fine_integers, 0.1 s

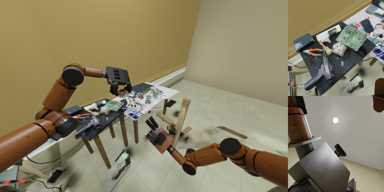R 474 -105 198, -36 0 93, -15 -99 -6, 102, tips -93 -61 159, -142 -169 148, -118 -190 145, -37 -90 42, -19 -109 35. L 713 178 306, 17 30 -94, 87 -49 0, 59, tips -92 67 154, -120 145 151, -86 152 151, -36 90 43, -18 109 35. Base. Camera 91 -1 657, 85 0 -53, 0 -100 0
47438,-10512,19767,-5515,-464,29265,10197,-9316,-6135,15858,-14186,-16888,14818,-11765,-18961,14513,-3745,-9039,4198,-1886,-10900,3525,71316,17766,30560,-25335,-14711,-4425,5911,-9156,6724,15442,-12028,14527,15083,-8554,15191,15128,-3642,9015,4329,-1832,10901,3511,0,0,0

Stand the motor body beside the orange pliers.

47428,-10499,19771,-5515,-454,29272,10117,-9273,-6153,15842,-14204,-16906,14810,-11798,-18994,14491,-3765,-9055,4173,-1893,-10905,3513,75024,27164,28050,-24341,-15099,-4229,5669,-9148,6723,15442,-12023,14539,15131,-8535,15174,15147,-3666,9025,4275,-1833,10913,3534,1,-1,4
